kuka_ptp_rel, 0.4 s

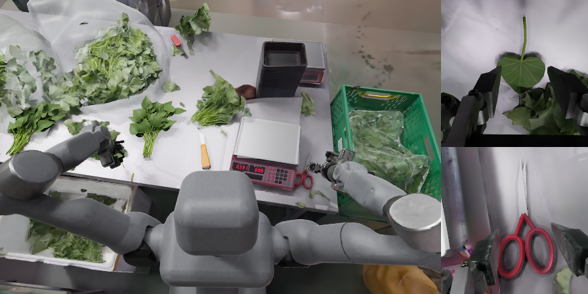R joints -56 -59 -11 131 149 -13 -3, 343 -411 95, 46 4 -89, -26 -95 -18, 55. L joints 76 54 -11 -112 14 -29 18, 397 473 69, 23 12 -97, -45 89 1, 48. Camera -86 -6 1095, 47 1 -88, 2 -100 0

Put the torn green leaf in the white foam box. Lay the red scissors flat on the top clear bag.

R: PTP_REL {A1 1.12, A2 2.07, A3 -0.40, A4 0.66, A5 0.85, A6 1.03, A7 3.03}
L: PTP_REL {A1 0.04, A2 0.13, A3 0.11, A4 -0.01, A5 0.06, A6 0.04, A7 -0.25}
L: GRIP(47.6)
